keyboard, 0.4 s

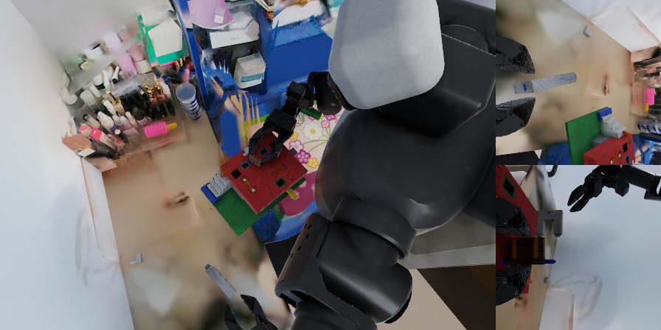R 26 871 341, -56 0 -83, -83 0 56, 37. L -29 863 -54, -45 66 60, 83 6 55, 33. Camera 1000, 0 94 34, 100 0 0

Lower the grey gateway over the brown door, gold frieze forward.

R> x37 L> a7 f45 w6 k1 q9 l4
